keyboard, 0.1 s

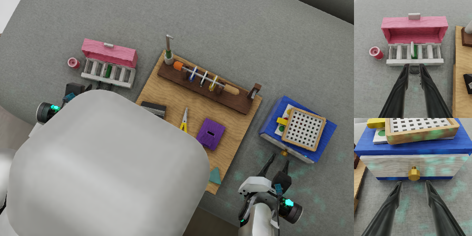R 224 962 58, 45 38 81, 87 3 -50, 29. L -180 924 211, 24 53 81, 97 -6 -25, 15. Camera 1007, 0 99 16, 100 0 0

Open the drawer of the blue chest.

R> d2 f2 w3
